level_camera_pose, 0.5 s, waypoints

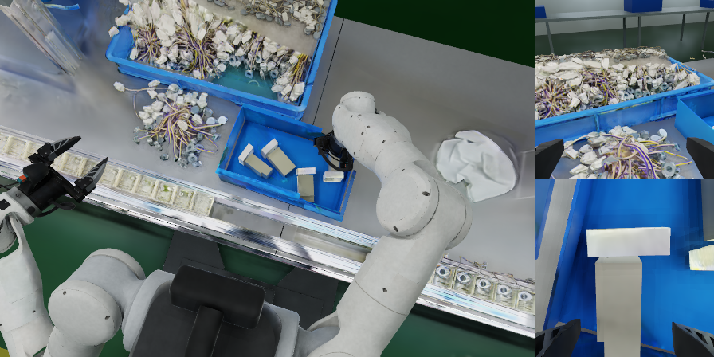R 196 1038 341, 0 100 0, -100 0 4, 57. L -399 852 279, 60 28 75, 78 1 -63, 80. Camera 1114, 1 97 25, 100 -1 0
R549759335500600500400500504057 L400713320560528575578501437080

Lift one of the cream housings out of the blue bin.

R549768335501600501400501504058
